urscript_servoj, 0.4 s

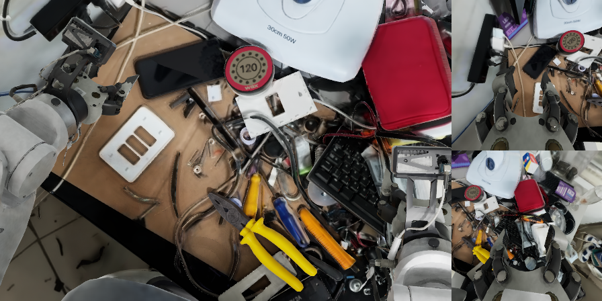R joints -69 -41 74 -137 -55 21 77, 431 -210 251, 74 16 -65, 34 -93 16, 79. L joints 96 -82 -97 -129 74 -11 -64, 420 258 156, 76 -14 -63, -19 -98 -1, 49. Camera 224 -13 1126, 15 7 -99, 40 -92 0
servoj([-1.2003, -0.7237, 1.2918, -2.3923, -0.9524, 0.3648, 1.3404]) # right
rq_move(88) # right
servoj([1.6760, -1.4371, -1.6917, -2.2541, 1.2885, -0.1925, -1.1149]) # left
rq_move(152) # left

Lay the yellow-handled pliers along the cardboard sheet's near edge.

servoj([-1.1282, -0.6921, 0.9450, -2.4052, -1.0781, 0.2520, 1.3515]) # right
rq_move(89) # right
servoj([1.7838, -1.3383, -1.8135, -2.2680, 1.1407, -0.3219, -1.2095]) # left
rq_move(216) # left
